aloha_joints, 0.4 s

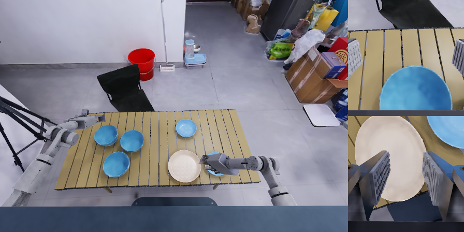R joints -110 115 89 -107 15 64 33, 356 -152 118, 31 34 -89, -46 -76 -45, 33. L joints 75 105 -94 -79 9 44 -18, 599 427 198, 73 -2 -69, -1 -100 1, 81. Torso joints 27. Base. Camera 61 -1 930, 59 0 -81, 0 -100 0
[1.303, 1.826, -1.646, -1.378, 0.151, 0.767, -0.308, 1.00, -1.921, 2.002, 1.549, -1.861, 0.264, 1.111, 0.572, 0.41, 0.027, 0.000, 0.000, 0.000]

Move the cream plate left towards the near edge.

[1.303, 1.826, -1.646, -1.378, 0.151, 0.767, -0.308, 1.00, -1.935, 1.983, 1.471, -1.816, 0.290, 1.077, 0.672, 0.43, 0.027, 0.000, 0.000, 0.000]
